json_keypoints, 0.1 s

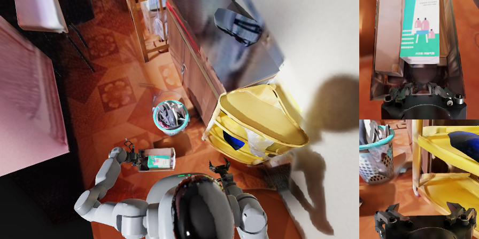R 289 -217 233, 78 12 -61, 16 -99 1, 97. L 328 325 55, 0 -32 -95, -100 1 0, 32. Camera 78 45 1559, 36 -2 -93, -5 -100 0
{"right": {"points": [194.7, -231.9, 306.5, 279.5, -159.8, 232.9, 297.9, -275.0, 233.8]}, "left": {"points": [328.3, 363.7, 168.5, 302.2, 325.3, 54.8, 354.3, 324.8, 55.0]}}

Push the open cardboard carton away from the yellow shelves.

{"left": {"points": [328.0, 408.8, 167.4, 302.2, 371.8, 53.3, 353.7, 371.8, 53.2]}}
